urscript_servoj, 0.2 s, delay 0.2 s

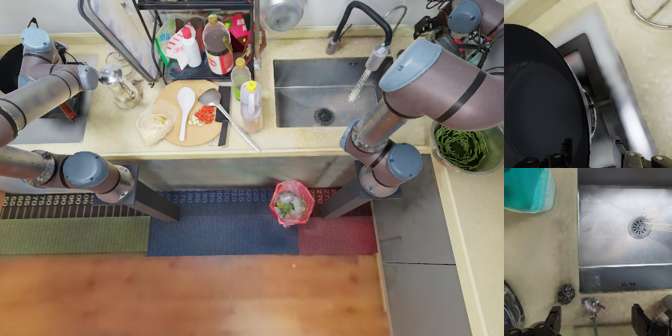R joints 50 -97 112 -113 -79 -38, 474 -672 250, 23 6 -97, 0 100 6, 78. L joints 86 -98 136 -136 -67 -161, 396 734 135, 15 39 -91, -32 -85 -42, 46. Camera -292 -25 1095, 31 0 -95, -2 -100 -1
servoj([0.8776, -1.6882, 1.9617, -1.9751, -1.3786, -0.6554]) # right
rq_move(29) # right
servoj([1.5044, -1.7188, 2.3736, -2.3675, -1.1617, -2.8015]) # left
rq_move(122) # left

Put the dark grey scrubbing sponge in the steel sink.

servoj([0.9367, -1.2541, 1.8195, -2.1426, -1.4787, -0.6134]) # right
rq_move(30) # right
servoj([1.4076, -1.9534, 2.2293, -1.9506, -1.1476, -2.9054]) # left
rq_move(124) # left
